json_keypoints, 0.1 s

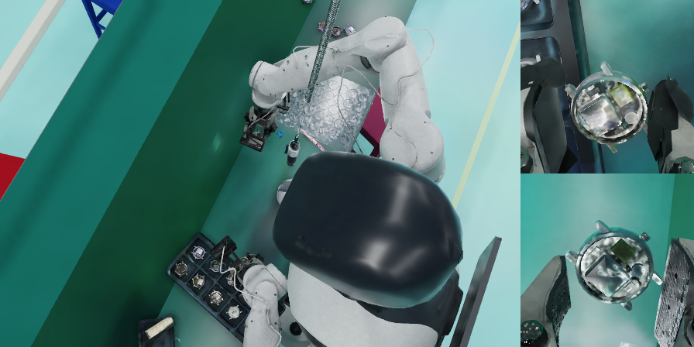R 366 -293 70, -1 37 -93, 100 2 0, 43. L 236 80 79, 36 -14 -92, -36 -93 0, 37. Camera 176 90 1372, 10 -21 -97, -91 -43 0
{"right": {"points": [366.3, -336.9, 181.5, 334.1, -293.3, 69.8, 397.2, -292.2, 69.9]}, "left": {"points": [192.9, 96.2, 190.0, 225.7, 53.0, 79.2, 246.4, 106.0, 79.3]}}

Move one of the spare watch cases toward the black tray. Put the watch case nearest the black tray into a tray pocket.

{"right": {"points": [373.5, -273.2, 177.9, 345.7, -231.4, 66.7, 390.2, -225.6, 66.8]}, "left": {"points": [164.8, 133.3, 182.9, 200.0, 97.8, 71.5, 213.9, 140.7, 71.4]}}
